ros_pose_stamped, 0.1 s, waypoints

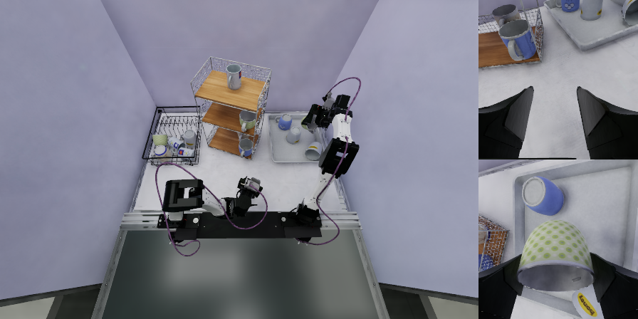R 510 -415 174, 69 30 -66, 3 -92 -39, 83. L 174 -64 130, 92 -38 -7, -39 -91 -13, 58. Camera -181 -1 956, 50 0 -87, -1 -100 -1
right_pose: {position: {x: 0.5102, y: -0.4147, z: 0.1741}, orientation: {x: -0.909, y: 0.061, z: -0.366, w: 0.190}}
right_gripper: {position: 0.0831}
left_pose: {position: {x: 0.1738, y: -0.0641, z: 0.1299}, orientation: {x: 0.706, y: -0.190, z: 0.676, w: 0.089}}
left_gripper: {position: 0.0584}

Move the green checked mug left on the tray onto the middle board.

right_pose: {position: {x: 0.4843, y: -0.3834, z: 0.2129}, orientation: {x: -0.893, y: 0.144, z: -0.370, w: 0.210}}
right_gripper: {position: 0.0416}
left_pose: {position: {x: 0.1686, y: -0.0782, z: 0.1403}, orientation: {x: 0.691, y: -0.188, z: 0.693, w: 0.080}}
left_gripper: {position: 0.0586}
